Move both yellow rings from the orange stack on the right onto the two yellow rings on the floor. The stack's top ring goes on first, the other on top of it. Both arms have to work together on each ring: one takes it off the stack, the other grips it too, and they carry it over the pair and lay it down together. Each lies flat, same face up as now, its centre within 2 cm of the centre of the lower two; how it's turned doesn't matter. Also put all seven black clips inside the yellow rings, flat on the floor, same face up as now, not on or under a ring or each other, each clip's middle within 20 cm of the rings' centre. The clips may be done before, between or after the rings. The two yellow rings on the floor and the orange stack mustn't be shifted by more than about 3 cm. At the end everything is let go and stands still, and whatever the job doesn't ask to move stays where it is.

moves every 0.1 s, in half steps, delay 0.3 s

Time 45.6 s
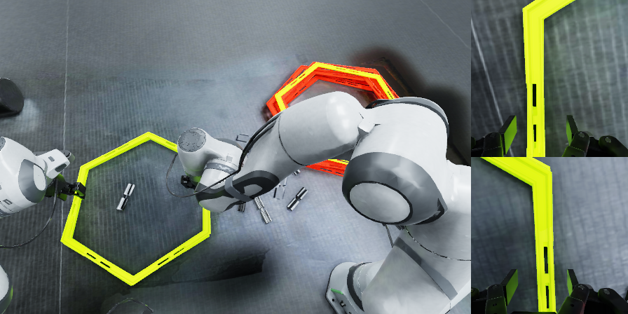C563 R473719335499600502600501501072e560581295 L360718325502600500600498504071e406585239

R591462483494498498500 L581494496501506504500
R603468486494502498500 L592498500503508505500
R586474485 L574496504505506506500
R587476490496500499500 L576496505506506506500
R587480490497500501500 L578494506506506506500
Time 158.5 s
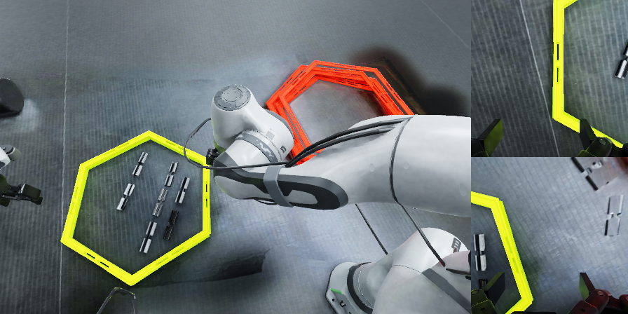C563 R498682332500600500598500479088e582563264 L348682308500600500600500505089e423570224

R499502496
R499500496
R499500496
R499500496
R499500496
R499500496
R499500496
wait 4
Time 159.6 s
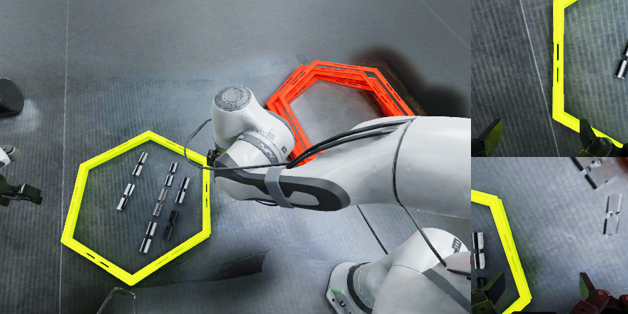C563 R498682331500600500598500480088e582563263 L348682308500600500600500505089e423570224

hold
hold
hold
hold
hold
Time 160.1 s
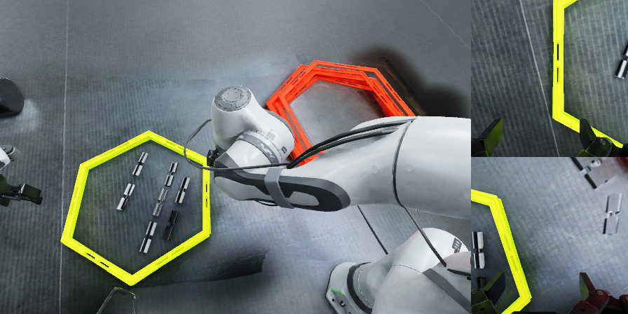C563 R498682331500600500598500480088e582563263 L348682308500600500600500505089e423570224

hold
hold
hold
hold
hold
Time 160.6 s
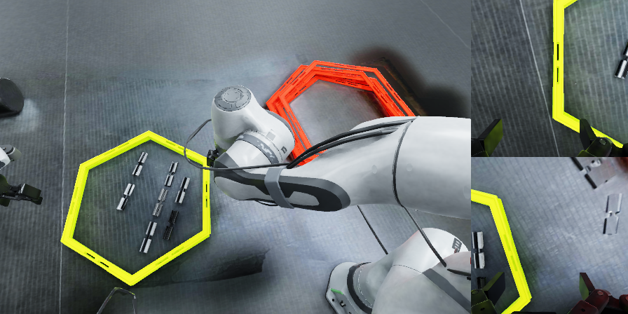C563 R498682331500600500598500480088e582563263 L348682308500600500600500505089e423570224

hold
hold
hold
hold
hold
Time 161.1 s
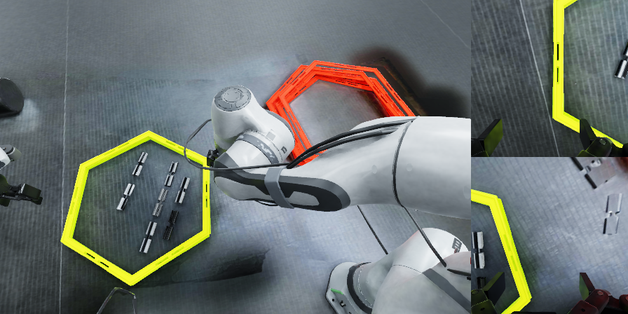C563 R498682331500600500598500480088e582563263 L348682308500600500600500505089e423570224

done
